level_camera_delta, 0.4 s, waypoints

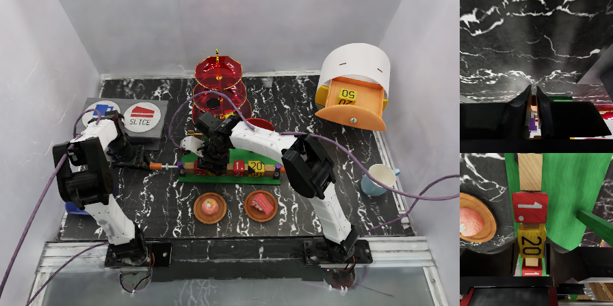R -66 892 468, -38 93 1, 4 1 100, 42. L -314 909 480, 10 99 -1, 5 1 100, 5. Camera 940, -2 86 51, 100 2 0

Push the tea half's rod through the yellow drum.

R501500500500500500489 L515492497502498500499
